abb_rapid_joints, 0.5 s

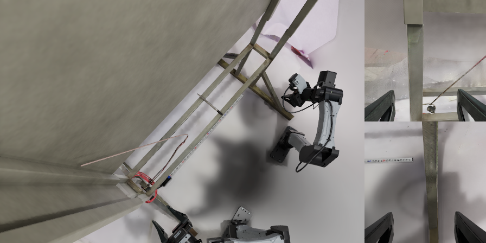R joints -69 61 65 -77 -34 -56, 157 -399 218, 61 -2 -79, -13 -99 -7, 63. L joints 39 64 70 4 49 -10, 332 352 471, 98 -19 12, -19 -98 3, 64. Camera 334 236 1385, 13 -20 -97, -83 -56 0
T_ROB_R: MoveAbsJ [-69.4,61.3,64.8,-77.0,-34.1,-55.8], vmax, fine, tool0;
T_ROB_R: g_MoveTo 63.4;
T_ROB_L: MoveAbsJ [38.5,64.2,69.9,4.4,48.9,-9.7], vmax, fine, tool0;
T_ROB_L: g_MoveTo 63.6;

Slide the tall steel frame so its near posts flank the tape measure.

T_ROB_R: MoveAbsJ [-69.5,60.9,65.9,-77.2,-29.9,-56.6], vmax, fine, tool0;
T_ROB_R: g_MoveTo 63.8;
T_ROB_L: MoveAbsJ [38.8,64.3,69.0,3.8,46.7,-6.9], vmax, fine, tool0;
